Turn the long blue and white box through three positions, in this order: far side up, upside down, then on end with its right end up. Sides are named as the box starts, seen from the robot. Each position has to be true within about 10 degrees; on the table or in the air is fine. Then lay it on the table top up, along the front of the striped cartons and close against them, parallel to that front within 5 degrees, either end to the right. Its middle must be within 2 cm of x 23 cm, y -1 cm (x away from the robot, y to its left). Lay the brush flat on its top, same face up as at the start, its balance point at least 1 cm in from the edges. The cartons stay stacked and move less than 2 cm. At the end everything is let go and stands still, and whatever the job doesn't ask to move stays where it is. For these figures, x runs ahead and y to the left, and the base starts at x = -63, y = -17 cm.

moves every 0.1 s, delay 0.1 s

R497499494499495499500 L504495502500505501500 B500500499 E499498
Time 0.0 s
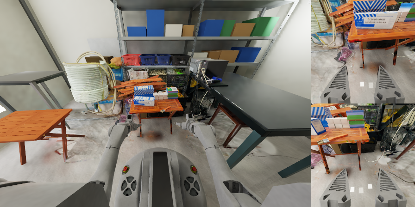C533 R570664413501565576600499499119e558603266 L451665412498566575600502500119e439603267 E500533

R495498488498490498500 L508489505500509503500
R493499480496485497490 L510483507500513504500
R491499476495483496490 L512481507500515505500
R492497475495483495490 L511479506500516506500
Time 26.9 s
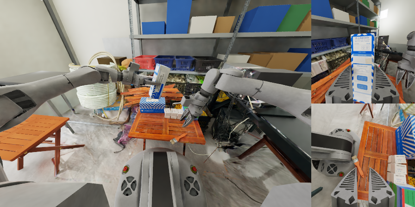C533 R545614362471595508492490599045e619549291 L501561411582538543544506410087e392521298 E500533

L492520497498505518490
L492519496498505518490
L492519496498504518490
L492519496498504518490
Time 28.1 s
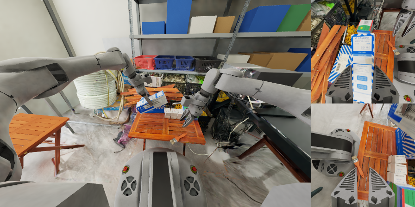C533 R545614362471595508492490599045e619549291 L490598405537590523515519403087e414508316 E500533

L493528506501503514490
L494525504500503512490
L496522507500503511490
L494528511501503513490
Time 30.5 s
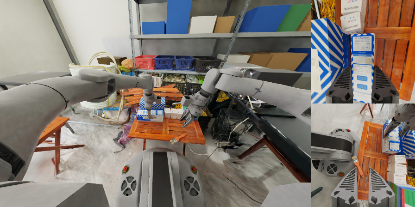C533 R545614362471595508492490599045e619549291 L487636411500598521498521402087e449519326 E500533

L498500504
L498500504
L498500503
L498500502
L498500501
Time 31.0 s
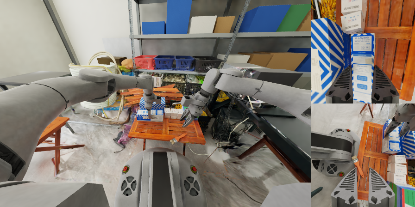C533 R545614362471595508492490599045e619549291 L487636412500598522497522402087e449519326 E500533

L499500501
hold
hold
hold
L500499500500500500514
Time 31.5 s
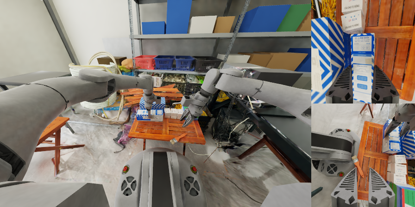C533 R545614362471595508492490599045e619549291 L486636412500597522497522403087e449519326 E500533

L500499500500500500507
L500500500500500500506
hold
hold
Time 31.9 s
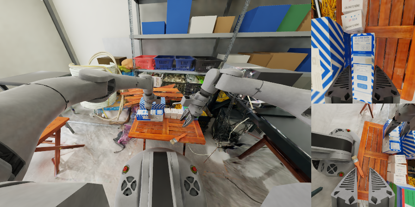C533 R545614362471595508492490599045e619549291 L486636413499597523497523403093e449518326 E500533

hold
L501493499
L501487498
L500485497500500500494
L499486498499500500494
L499492500499500500485
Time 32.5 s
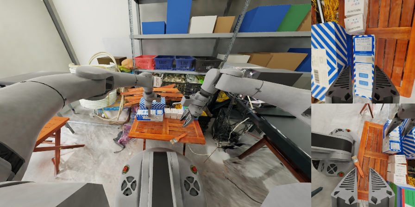C533 R545614362471595508492490599045e619549291 L486631413499597523497523403086e448516326 E500533

L500497502500500500488
L501500503500500500490
L501500505
L500500503
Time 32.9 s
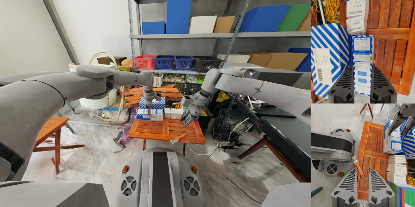C533 R545614362471595508492490599045e619549291 L486630414500597523497523403070e449515326 E500533

L500500501
L497490496
L495480492
L486470492
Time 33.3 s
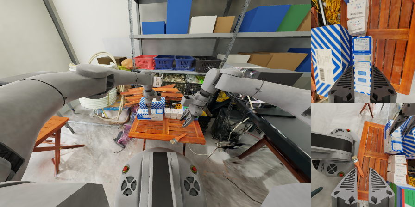C533 R545614362471595508492490599045e619549291 L486627413500597523496523403070e446513325 E500533

L479465493501499500500
L470462499503499500500
L464460503504499500500e466470487
L460460506504499499500e468471485
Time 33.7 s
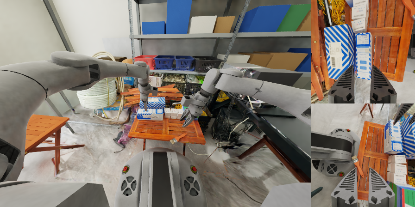C533 R545614362471595508492490599045e619549291 L475613412499597526497526403070e435504322 E500533

L462457511505500499500
L462459512505500499500
L462462511504500500500
L461462510504500500500
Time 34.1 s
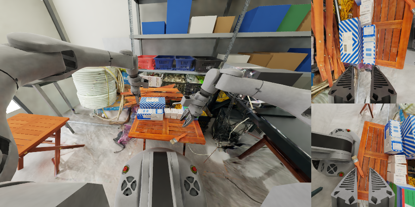C533 R545614362471595508492490599045e619549291 L460597417500595532497532405070e424495317 E500533

L462461510504500500500
L464462510503499500500
L466463510
L479478506
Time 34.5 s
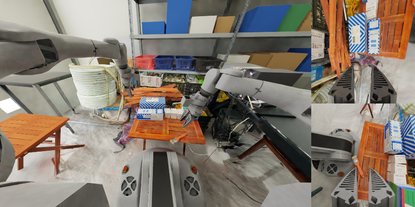C533 R545614362471595508492490599045e619549291 L446583422500593536497536407070e418490312 E500533

L492492502
hold
hold
hold
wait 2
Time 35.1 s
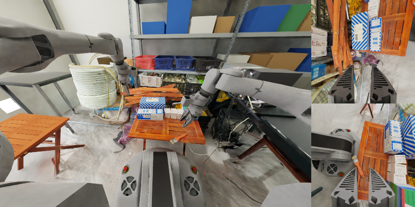C533 R545614362471595508492490599045e619549291 L445581422500593536497536407070e418489311 E500533

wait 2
R500514497498494502500
R500529494496488504500
R500524493497492502500
R499523494496490503500e501497500
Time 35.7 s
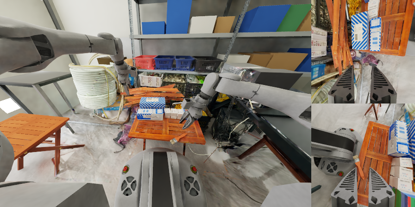C533 R545623359467595499480494598045e619551290 L444581422500593536497536407070e418489311 E500533

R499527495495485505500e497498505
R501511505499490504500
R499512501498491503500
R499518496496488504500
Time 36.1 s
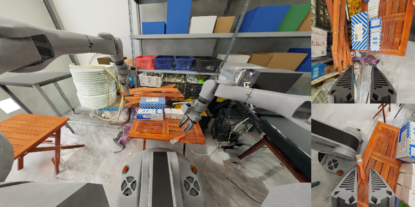C533 R545631359463592490465496594045e617551292 L444581422500593536497536407070e418489311 E500533

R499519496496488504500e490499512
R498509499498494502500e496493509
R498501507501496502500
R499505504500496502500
